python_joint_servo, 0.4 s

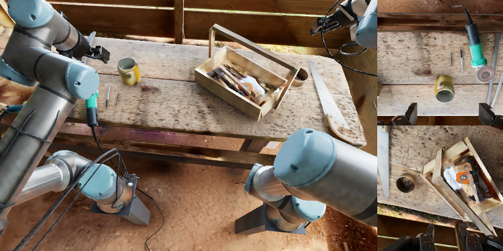R joints 65 -102 90 -103 -71 -36, 538 -366 476, 50 14 -86, -28 96 -1, 40. L joints 71 -126 112 -102 -81 -16, 372 421 412, 46 1 -89, -1 100 1, 87. Camera -180 44 963, 50 3 -86, 9 -100 2
right.servo_j([1.138, -1.783, 1.579, -1.802, -1.236, -0.635])
right.gripper.move(0.040)
left.servo_j([1.247, -2.207, 1.961, -1.784, -1.413, -0.283])
left.gripper.move(0.087)

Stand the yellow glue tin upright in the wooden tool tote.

right.servo_j([1.435, -1.437, 1.305, -1.911, -1.257, -0.570])
left.gripper.move(0.088)
